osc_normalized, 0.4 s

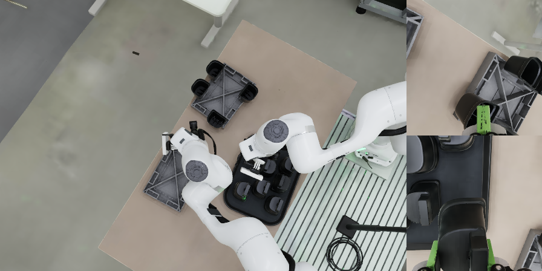R 411 -26 183, 0 0 -100, 99 13 0, 46. L 665 19 185, 34 -47 -82, 48 -66 58, 0. Camera 465 289 1528, 11 -19 -97, -86 -51 0

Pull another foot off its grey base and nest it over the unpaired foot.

[-0.365, -0.053, -0.072, 0.013, 0.003, 0.004, 0.89, 0.000, 0.000, 0.000, 0.000, 0.000, 0.000, 1.00]
